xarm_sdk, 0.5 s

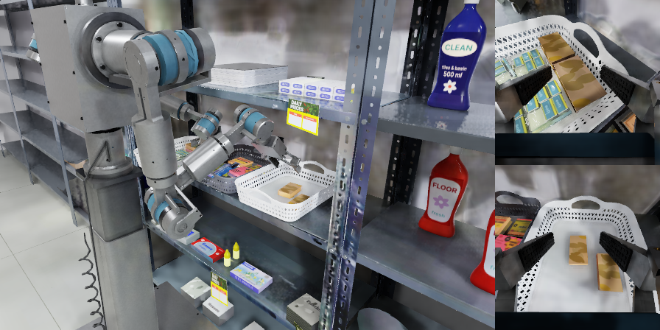R 521 -261 107, 74 12 -66, 17 -99 0, 79. L 522 210 55, 39 67 -63, 86 -51 -1, 84. Camera -352 -954 551, 65 67 -37, 72 -69 1
right.set_servo_cartesian([521.4, -261.4, 106.8, -179.8, -48.3, 9.4])
right.set_gripper_position(716)
left.set_servo_cartesian([522.1, 209.8, 54.5, -179.5, -51.1, 58.9])
left.set_gripper_position(766)

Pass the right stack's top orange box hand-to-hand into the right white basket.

right.set_servo_cartesian([521.2, -262.2, 104.8, -180.4, -48.4, 10.0])
right.set_gripper_position(730)
left.set_servo_cartesian([522.4, 207.8, 54.7, -179.7, -51.0, 58.9])
left.set_gripper_position(566)
